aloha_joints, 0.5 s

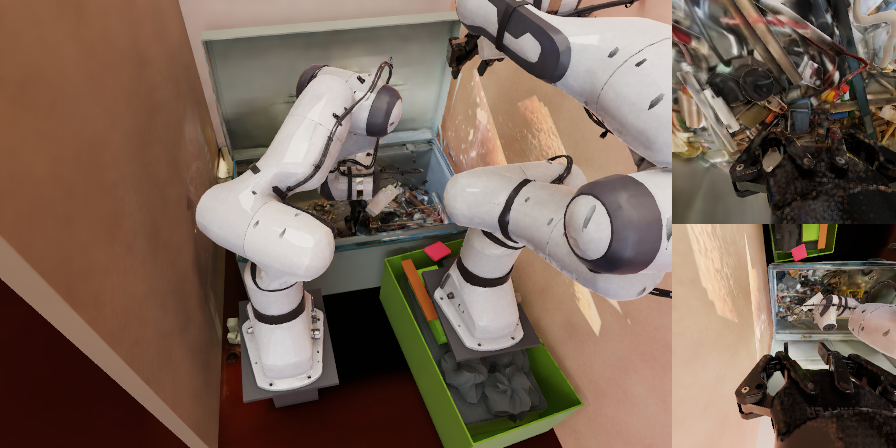R joints -3 -64 -1 -155 -1 110 -6, 308 -249 662, 34 -1 -94, 0 100 -1, 56. L joints -40 63 4 -107 -28 164 -56, 436 -58 23, -11 0 -99, -69 72 7, 60. Camera -468 189 1138, 64 -12 -76, -19 -98 -1
[-0.692, 1.097, 0.068, -1.875, -0.486, 2.869, -0.985, 0.68, -0.054, -1.124, -0.023, -2.701, -0.010, 1.927, -0.098, 0.64]

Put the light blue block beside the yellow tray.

[-0.690, 1.093, 0.069, -1.875, -0.486, 2.863, -0.983, 0.00, -0.054, -1.124, -0.023, -2.701, -0.010, 1.927, -0.098, 0.64]
